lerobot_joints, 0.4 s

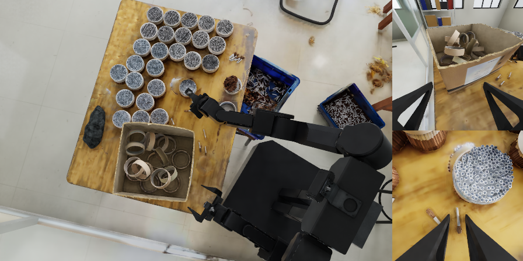R joints -37 -1 25 -58 -12 -30 63, 597 -124 14, 48 -9 -87, -14 -99 2, 29. L joints -14 -5 2 124 5 1 -41, 366 231 137, 93 1 -37, 0 -100 -1, 99. Camera 405 178 1413, 9 -14 -99, -85 -53 0
{"right_j1.pos": -36.6, "right_j2.pos": -0.6, "right_j3.pos": 25.1, "right_j4.pos": -57.7, "right_j5.pos": -11.9, "right_j6.pos": -29.6, "right_j7.pos": 63.5, "right_grip.pos": 29, "left_j1.pos": -14.4, "left_j2.pos": -5.4, "left_j3.pos": 2.3, "left_j4.pos": 124.1, "left_j5.pos": 5.4, "left_j6.pos": 1.1, "left_j7.pos": -41.1, "left_grip.pos": 99}

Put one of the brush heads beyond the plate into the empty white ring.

{"right_j1.pos": -37.5, "right_j2.pos": -0.2, "right_j3.pos": 26.3, "right_j4.pos": -55.6, "right_j5.pos": -14.7, "right_j6.pos": -30.4, "right_j7.pos": 61.9, "right_grip.pos": 30, "left_j1.pos": -14.1, "left_j2.pos": -5.2, "left_j3.pos": 2.1, "left_j4.pos": 124.3, "left_j5.pos": 5.1, "left_j6.pos": 1.2, "left_j7.pos": -41.6, "left_grip.pos": 99}
